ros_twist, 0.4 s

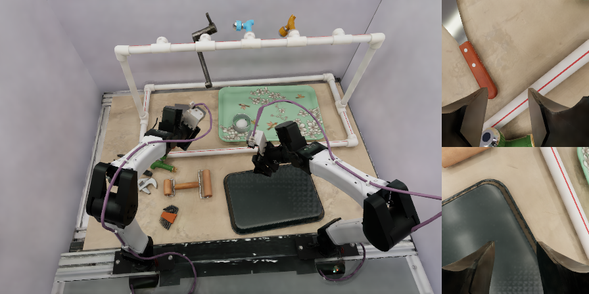R 274 -101 120, 30 68 -67, 92 -39 2, 46. L 423 161 105, 63 -28 -72, -62 -74 -26, 45. Camera -155 42 971, 51 -2 -86, -7 -100 -2

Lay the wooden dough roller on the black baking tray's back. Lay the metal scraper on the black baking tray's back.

right_twist: {linear: {x: -0.015, y: 0.117, z: -0.017}, angular: {x: -0.06, y: 0.04, z: 0.31}}
right_gripper: {position: 0.046}
left_twist: {linear: {x: 0.047, y: 0.024, z: 0.000}, angular: {x: -0.06, y: 0.19, z: 0.28}}
left_gripper: {position: 0.046}
